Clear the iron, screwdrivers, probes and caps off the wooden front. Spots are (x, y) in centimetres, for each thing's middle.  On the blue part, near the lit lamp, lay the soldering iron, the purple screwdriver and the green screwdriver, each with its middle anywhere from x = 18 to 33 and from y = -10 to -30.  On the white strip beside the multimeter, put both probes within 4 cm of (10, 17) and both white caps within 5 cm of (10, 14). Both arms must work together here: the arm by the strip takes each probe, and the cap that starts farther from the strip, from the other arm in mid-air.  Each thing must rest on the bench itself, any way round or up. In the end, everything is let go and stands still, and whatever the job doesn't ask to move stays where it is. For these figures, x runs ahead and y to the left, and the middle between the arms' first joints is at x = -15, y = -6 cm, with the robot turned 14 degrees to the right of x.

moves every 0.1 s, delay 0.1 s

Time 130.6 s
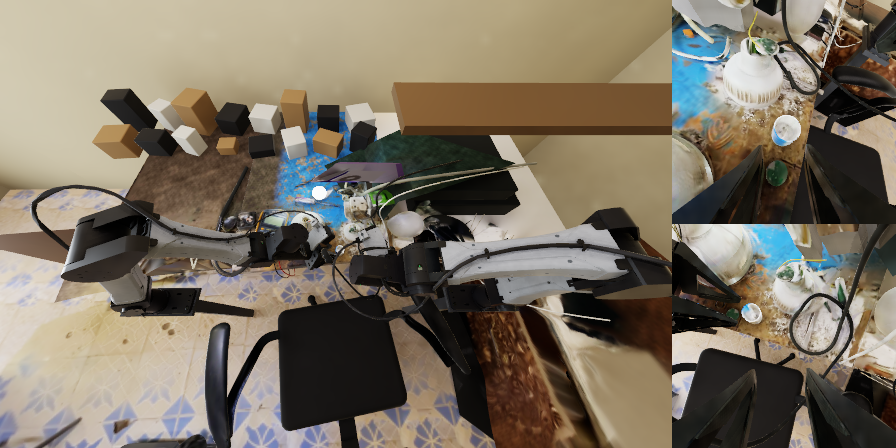C563 R521639290479587545590500543047 L495653301578559520542473413041

L465465486507499494500
L470472492507499495500
L470471495508499495500
L467471495509499494500
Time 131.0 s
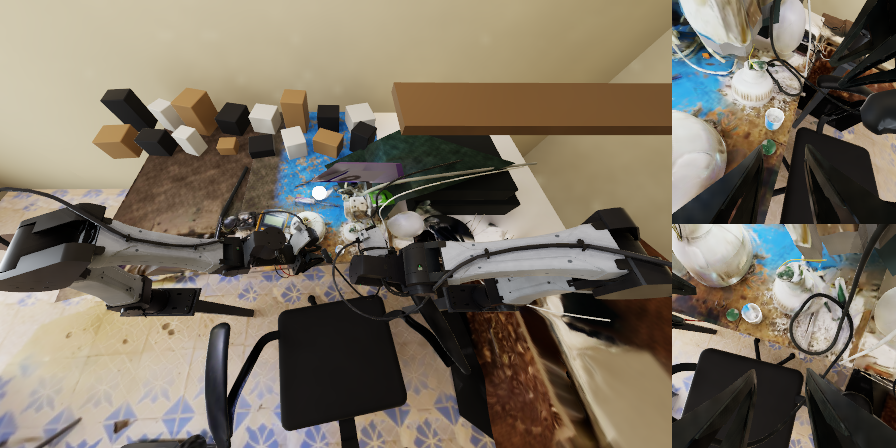C563 R521639290479587545590500543047 L487643297583552522540474412041

L468471495508500494500
R495500502500498500500 L468468496509500493500
R490500503500495500500 L467468496510500493500
R488500504500494501500 L468473497509499494500
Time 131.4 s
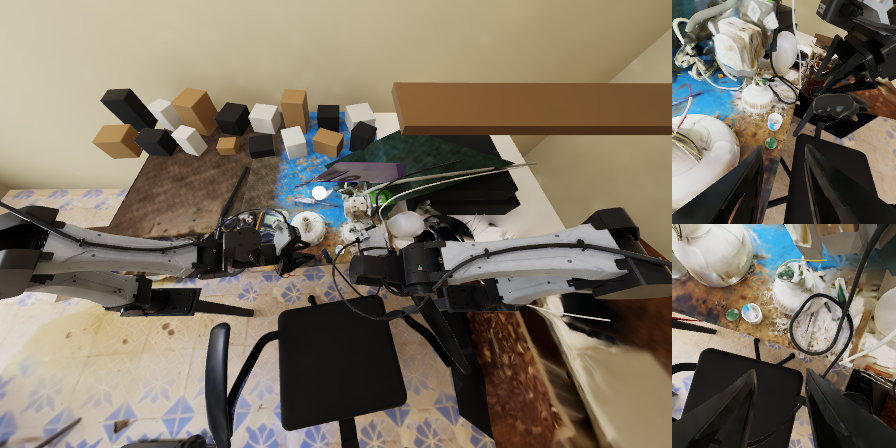C563 R520639291478587545590500543047 L478632295587541526537477410041

R485500504499492501500 L468472498509499494500
R484500504498490500500 L466472499510499494500
R484501504497490500500 L467475500509499495500
R483504505497487499500 L466473502509498494505
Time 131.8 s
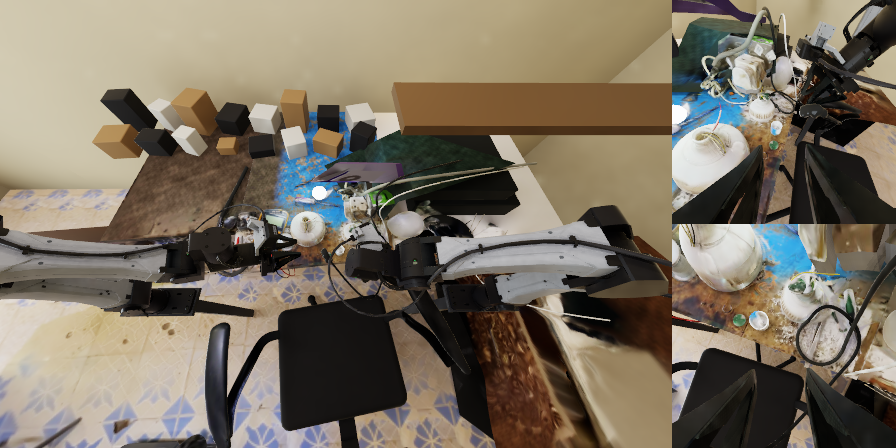C563 R517639293475587544588501548047 L472622294590532528536481409041

R482506506496485498500 L464475502509498495505
R483507504496485497500 L466481503509498496500
R482508504496483497500 L467481502509498496500
R479508505496481497500 L466483499509499496500
